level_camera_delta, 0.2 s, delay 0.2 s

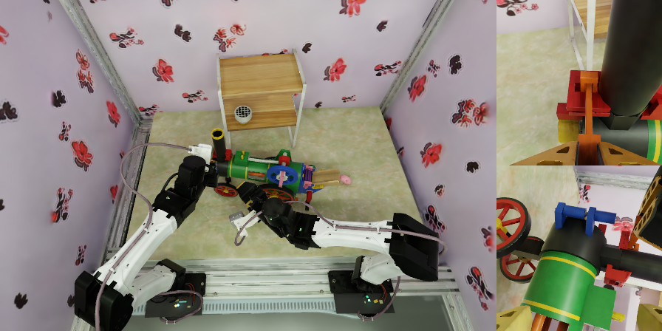R -31 757 368, -63 28 72, -27 -95 13, 60. L -144 723 458, 15 49 86, 98 1 -17, 11. Camera 961, -2 85 53, 100 2 0

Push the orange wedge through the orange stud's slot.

R500500500500500500501 L502499512501500500489
